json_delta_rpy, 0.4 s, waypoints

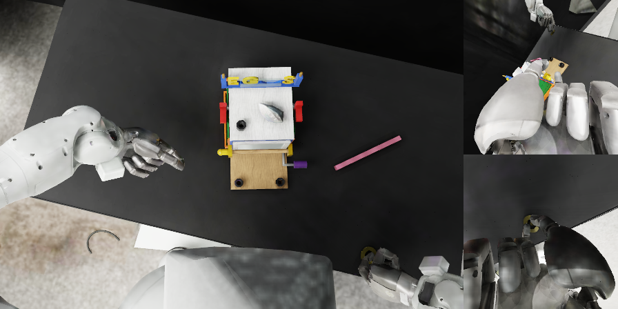R 227 -332 26, 58 6 -81, 17 -98 6, 10, tips -41 -85 193, -40 -101 193, -24 -78 96, -5 -82 91, 16 -87 80. L 319 186 151, -33 -93 -18, 13 14 -98, 26, tips -45 77 196, -44 111 196, -25 77 99, -5 79 94, 14 83 85. Camera 245 48 1012, 15 4 -99, 24 -97 0

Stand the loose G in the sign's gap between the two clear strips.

{"right": {"position": {"x": -0.7, "y": 5.1, "z": -3.4}, "rotation": {"roll": 0.0, "pitch": 0.0, "yaw": -0.1}, "grip": 0.10, "ring": {"ring_x": 0.1, "ring_y": 0.1, "ring_z": 0.1}}, "left": {"position": {"x": 0.1, "y": 0.0, "z": 0.0}, "rotation": {"roll": 0.1, "pitch": 0.0, "yaw": 0.1}, "grip": 0.30, "thumb": {"thumb_x": 0.0, "thumb_y": 0.2, "thumb_z": 0.0}, "index": {"index_x": 0.3, "index_y": -0.8, "index_z": -0.3}}}
